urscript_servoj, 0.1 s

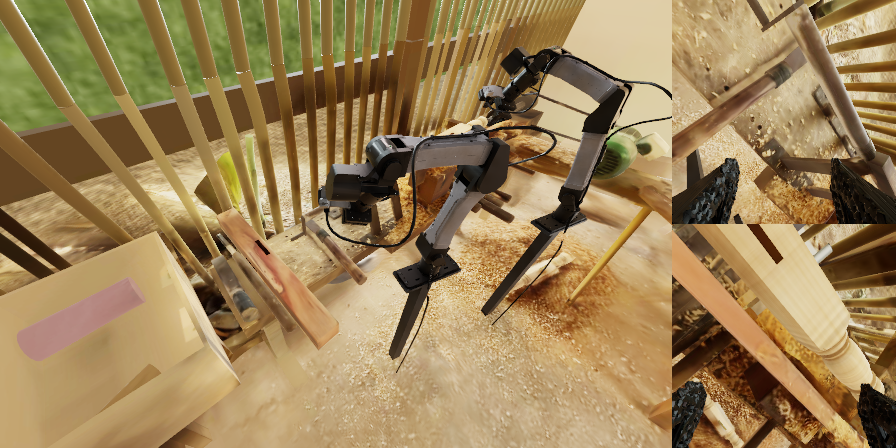R joints 16 103 119 -78 2 -52, 395 -199 290, 45 9 -89, 84 -40 38, 94. L joints 81 78 80 -80 33 5, 130 545 241, 56 9 -82, 79 -33 51, 57. Camera -358 780 723, 66 -28 -70, -39 -92 0
servoj([0.2768, 1.7957, 2.0728, -1.3679, 0.0399, -0.9153]) # right
rq_move(0) # right
servoj([1.4118, 1.3575, 1.3988, -1.3938, 0.5817, 0.0820]) # left
rq_move(100) # left

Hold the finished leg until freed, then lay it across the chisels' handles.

servoj([0.3643, 1.9279, 2.1851, -1.3280, 0.0850, -1.2476]) # right
rq_move(15) # right
servoj([1.5124, 1.4134, 1.1700, -1.0240, 0.8403, -0.1264]) # left
rq_move(118) # left
